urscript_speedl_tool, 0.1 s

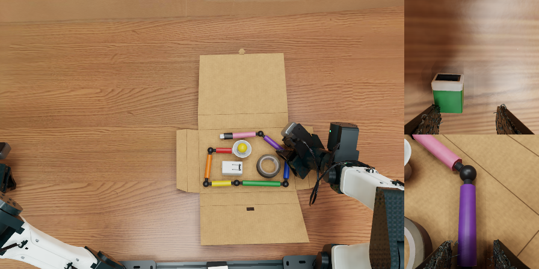R 211 874 293, -54 69 48, 65 -2 76, 28. L -519 867 191, 6 100 -2, 100 -6 0, 38. Camera 895, -1 93 36, 100 1 0

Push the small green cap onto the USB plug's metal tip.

speedl(in_tool([-0.003, -0.016, -0.001, 0.00, 0.00, 0.00]), a=5) # right
rq_move(177) # right
speedl(in_tool([0.007, -0.021, -0.013, 0.08, -0.02, -0.02]), a=5) # left
rq_move(146) # left
